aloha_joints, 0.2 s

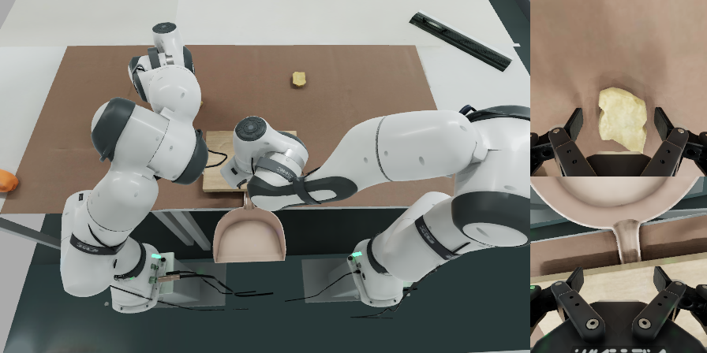R joints 45 -7 18 -142 1 136 -108, 202 9 63, 1 -1 -100, 16 99 -1, 88. L joints 100 -41 -111 -113 -45 121 -65, 575 269 13, -2 2 -100, 98 -18 -2, 87. Camera -168 -1 920, 43 -3 -90, -2 -100 2
[1.750, -0.721, -1.933, -1.974, -0.788, 2.107, -1.131, 1.00, 0.786, -0.124, 0.320, -2.480, 0.019, 2.374, -1.880, 1.00]

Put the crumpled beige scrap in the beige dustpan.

[1.745, -0.707, -1.935, -1.996, -0.802, 2.140, -1.092, 1.00, 0.687, -0.088, 0.255, -2.395, 0.008, 2.327, -1.694, 1.00]
